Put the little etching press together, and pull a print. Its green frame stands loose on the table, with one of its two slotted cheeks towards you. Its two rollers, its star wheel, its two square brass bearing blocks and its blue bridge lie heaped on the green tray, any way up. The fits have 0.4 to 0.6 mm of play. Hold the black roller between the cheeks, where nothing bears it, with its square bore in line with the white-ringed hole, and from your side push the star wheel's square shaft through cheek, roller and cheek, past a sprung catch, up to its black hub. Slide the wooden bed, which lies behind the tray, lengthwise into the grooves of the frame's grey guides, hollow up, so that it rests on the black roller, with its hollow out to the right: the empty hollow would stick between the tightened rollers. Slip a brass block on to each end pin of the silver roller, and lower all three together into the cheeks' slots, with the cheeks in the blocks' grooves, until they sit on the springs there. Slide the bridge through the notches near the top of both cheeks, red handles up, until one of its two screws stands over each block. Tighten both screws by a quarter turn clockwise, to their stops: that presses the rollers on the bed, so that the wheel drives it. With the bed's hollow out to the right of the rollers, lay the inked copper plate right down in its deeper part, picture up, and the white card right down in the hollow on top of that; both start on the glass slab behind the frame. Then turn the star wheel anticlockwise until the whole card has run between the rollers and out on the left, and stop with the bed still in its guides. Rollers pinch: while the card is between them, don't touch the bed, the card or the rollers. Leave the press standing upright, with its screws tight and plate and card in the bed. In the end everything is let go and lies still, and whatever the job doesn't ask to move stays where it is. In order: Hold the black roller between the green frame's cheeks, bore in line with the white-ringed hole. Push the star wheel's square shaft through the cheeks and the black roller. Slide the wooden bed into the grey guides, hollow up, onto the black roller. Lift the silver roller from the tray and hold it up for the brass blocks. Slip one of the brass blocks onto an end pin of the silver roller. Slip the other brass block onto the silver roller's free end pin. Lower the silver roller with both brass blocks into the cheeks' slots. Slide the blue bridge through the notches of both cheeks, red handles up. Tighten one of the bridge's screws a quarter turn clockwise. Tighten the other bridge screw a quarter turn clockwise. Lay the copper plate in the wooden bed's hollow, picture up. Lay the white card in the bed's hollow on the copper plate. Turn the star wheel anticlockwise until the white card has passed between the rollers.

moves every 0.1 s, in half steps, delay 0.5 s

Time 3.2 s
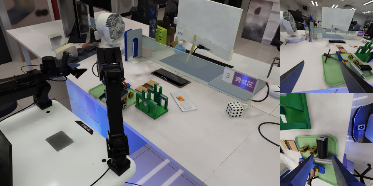C534 R472674498530593521428536441046 L420648541580509560560493420088

R505542513
R502530509
R499518504
R500512502
R498508502
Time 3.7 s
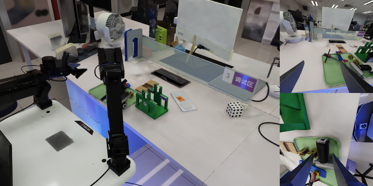C534 R475680500529593522427536442046 L420648541580509560560493420088

R498508502
R498506500
R498504500
R496504499500498502460
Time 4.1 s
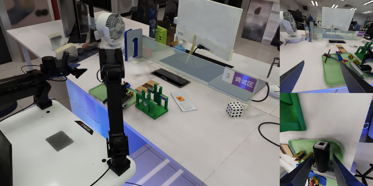C534 R476683502528593523427536442046 L420648541580509560560493420088

R496504499500498502460
R496504499498498502465
R496504499498498502465
R496504499500498502465
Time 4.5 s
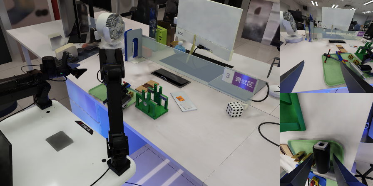C534 R476683502528593522427536442046 L420648541580509560560493420088

R496502499
R496500499
R498482500
R498466500
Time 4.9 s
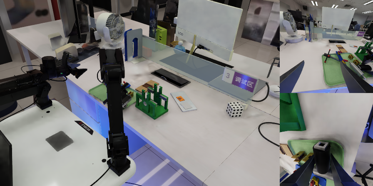C534 R476683502528593523427536442036 L420648541580509560560493420088

R500438498
R505412503
R507422504505502497490
R506446499
R507470497
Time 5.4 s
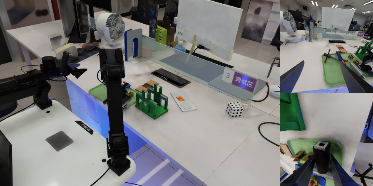C534 R475683501526594521427533440036 L420648541580509560560493420088

R506478501
R505482505505502495490
R505484505505502495490
R507482505505502495490
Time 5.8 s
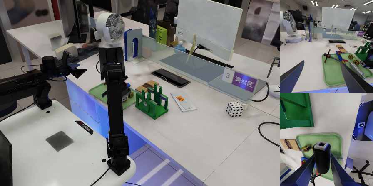C534 R475672501525594521427533440036 L420648541580509560560493420088

R509486506505504497490
R507492504
R506496501
R504498501
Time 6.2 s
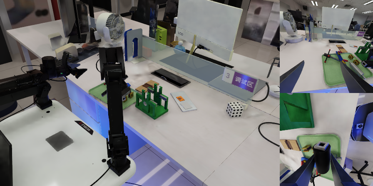C534 R474671501525595521427532440036 L420648541580509560560493420088

hold
hold
hold
R506490499496494499490 L504502503500502508460
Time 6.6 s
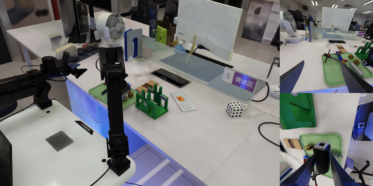C534 R475669501526594522427534441036 L420648541580509560560493420088

R511480498492486498490 L507504505503502515460
R528460493484468499490 L517504516511510537460
R540448485478450500490 L526502525516516554480
R553438480473432501490 L536506532520530573492
R561434480469420502490 L542514535520540584500
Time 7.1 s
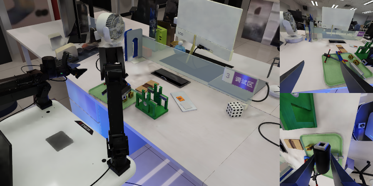C534 R476669501527594522427535441036 L420649542580511559560494420075

R562442478470412506490 L544524535518554585500
R562450476472408509490 L540530534514560584500
R562468474477404512490 L540530533507570577500
R564476478483400513490 L539530530500576571500
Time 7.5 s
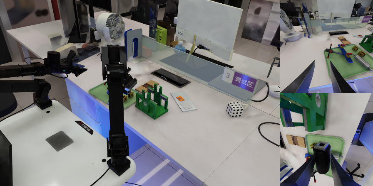C534 R484659501523596518444528422036 L425650546577534553551516416036

R563492480489398514490 L537532528492584562500
R563500482495398515490 L536532525485590554500
R554510486501410515490 L535530521477592542500
R543516490505420513490 L533526519469592533500
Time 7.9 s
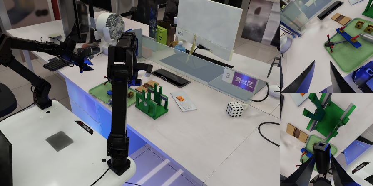C534 R498647498511598513490515402036 L434655554564570532504538408036

R523524498506442511490 L526520511465582520500
R507532504506460511490 L519514506463572511500
R495526507504480509490 L511510494469554504500
R492518509505490507490 L508510489473540501500
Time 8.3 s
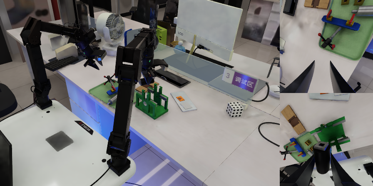C534 R513645494497599512543512411036 L443660563543590497446523419036

R490508508503496507490 L502510480482522500500
R488504508503496507490 L501512476488510500500
R489502506503496507490 L500504478492504500500
R489504506503496507490 L503496486
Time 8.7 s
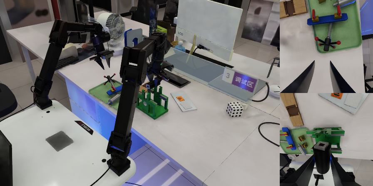C534 R518649492491599512564514425036 L450666569526590465414504448036

R491504504503498507490 L500492490
R495504503 L498492489
R498502502 L496494487
L496494487
